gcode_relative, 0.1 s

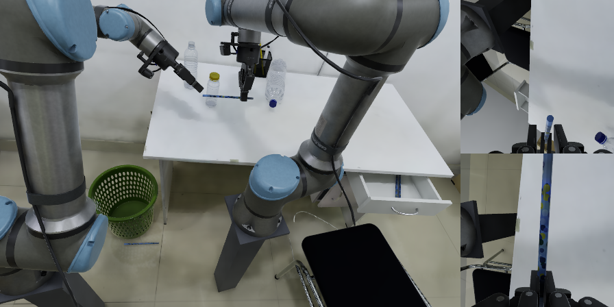R 360 -350 887, -48 10 -87, 86 -14 -49, 7. L 394 -198 912, -49 -69 -53, 81 -14 -57, 19. Camera -332 0 1478, 58 -29 -76, -28 -95 15

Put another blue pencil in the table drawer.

T1 G91 G1 X2.0 Y-28.8 Z-6.1 A0.5 B-1.4 C0.1 S0.0
T2 G91 G1 X0.0 Y0.0 Z0.0 A0.0 B0.0 C0.0 S18.4
